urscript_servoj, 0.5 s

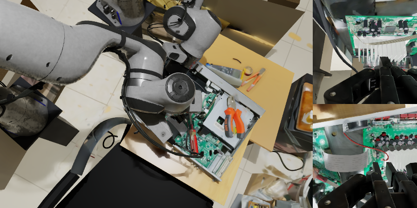R joints 33 15 4 -128 8 140 -51, 413 27 88, -11 5 -99, -98 16 12, 17. L joints -111 -51 110 -158 0 170 98, 348 57 59, -9 -74 -66, 99 -11 0, 1. Camera 526 -175 959, -17 22 -96, 79 61 0
servoj([0.5682, 0.2655, 0.0750, -2.2393, 0.1441, 2.4434, -0.8961]) # right
rq_move(205) # right
servoj([-1.9383, -0.8976, 1.9143, -2.7613, 0.0078, 2.9617, 1.7186]) # left
rq_move(253) # left

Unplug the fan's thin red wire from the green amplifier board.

servoj([0.5017, 0.4337, 0.0762, -1.9434, 0.1939, 2.1306, -0.8976]) # right
rq_move(174) # right
servoj([-1.9334, -0.8522, 1.8842, -2.7779, 0.0024, 2.9680, 1.6936]) # left
rq_move(139) # left
